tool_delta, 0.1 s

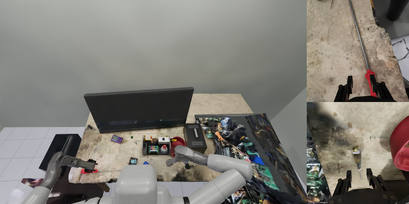R 274 1082 379, 34 94 6, -15 -1 99, 32. L -431 1083 360, 47 87 12, -16 22 -96, 37. Camera 1149, 1 72 70, 100 -1 0

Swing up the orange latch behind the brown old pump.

R500500500500500500499 L492505499497501493501
